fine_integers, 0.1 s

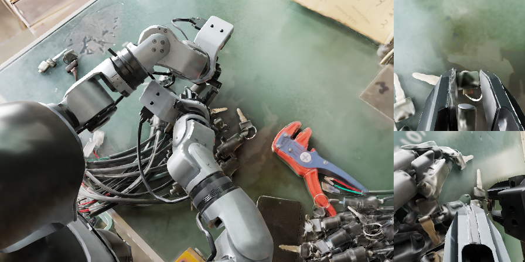R 351 115 41, 56 62 -55, 72 -4 69, 0. L 425 128 24, 51 13 -85, 21 -98 -2, 21. Camera 49 -199 758, 32 31 -90, 70 -72 0
35104,11472,4076,16733,21237,14615,0,42459,12751,2396,-29334,-3061,-8353,2104

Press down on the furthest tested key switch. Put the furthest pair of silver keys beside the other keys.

34759,11293,3931,17046,21471,14211,0,43016,13078,4617,-29097,-2694,-9324,0
